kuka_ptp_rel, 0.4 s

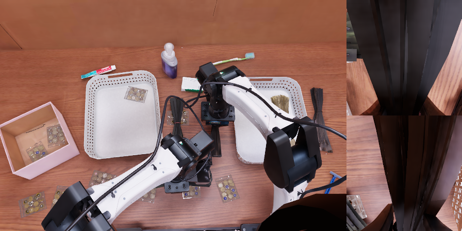R joints 25 119 97 -72 0 29, 346 -93 98, -6 -3 -100, -7 -100 4, 23. L joints -51 91 65 -67 0 36, 160 50 108, -4 5 -100, -100 -5 4, 22. Camera 6 58 896, 42 -1 -91, -3 -100 0

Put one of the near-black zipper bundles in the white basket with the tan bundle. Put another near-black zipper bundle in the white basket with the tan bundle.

R: PTP_REL {A1 0.08, A2 0.15, A3 0.02, A4 -0.05, A5 0.18, A6 0.09}
R: GRIP(0.0)
L: PTP_REL {A1 -0.06, A2 -0.11, A3 -0.19, A4 0.04, A5 -0.14, A6 -0.06}
L: GRIP(0.0)
